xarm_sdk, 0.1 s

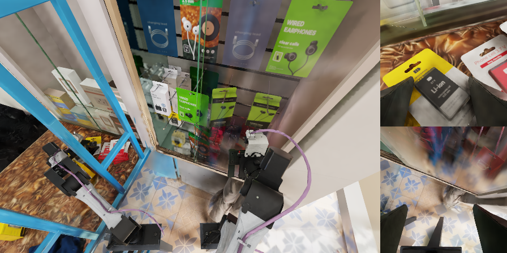R 190 -242 303, 83 2 -56, 1 -100 -1, 87. L 466 548 33, 85 -46 -25, -50 -86 -13, 73. Camera -82 -61 866, 62 1 -78, -1 -100 -3
right.set_servo_cartesian([189.6, -241.6, 303.2, -178.8, -56.2, -0.4])
right.set_gripper_position(850)
left.set_servo_cartesian([465.9, 548.0, 33.1, -153.3, -73.5, -55.9])
left.set_gripper_position(711)

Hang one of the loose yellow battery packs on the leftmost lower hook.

right.set_servo_cartesian([189.7, -241.6, 303.4, -178.8, -56.2, -0.3])
left.set_servo_cartesian([463.2, 548.3, 65.4, -147.0, -76.3, -62.8])
left.set_gripper_position(312)
